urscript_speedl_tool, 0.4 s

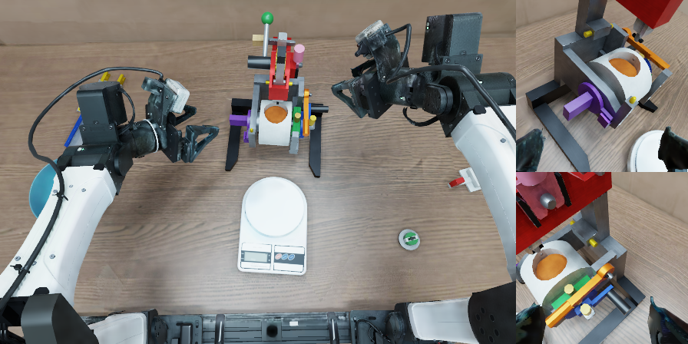R 156 515 366, -59 62 51, 71 9 70, 57. L -116 568 316, 74 45 51, 65 -25 -72, 69. Camera 792, -1 94 35, 100 1 0

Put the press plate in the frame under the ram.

speedl(in_tool([-0.231, 0.071, -0.034, -0.37, -0.50, 0.61]), a=5) # right
rq_move(94) # right
speedl(in_tool([-0.202, -0.042, -0.063, 0.07, -0.10, 0.32]), a=5) # left
rq_move(58) # left
